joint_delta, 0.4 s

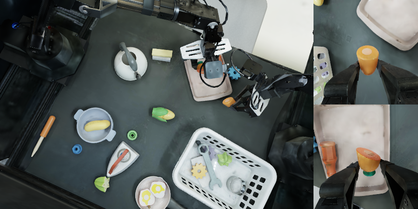R joints 21 36 -19 -13 68 84, -158 41 67, 15 16 -98, 54 -84 -5, 30. L joints -35 -9 52 44 42 -50, -70 190 76, 26 -45 -85, -90 20 -39, 24. Camera 151 0 756, -17 -7 -98, -40 92 1

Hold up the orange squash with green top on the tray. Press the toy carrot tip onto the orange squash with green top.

R481315734621298157470 L383697288623819555476
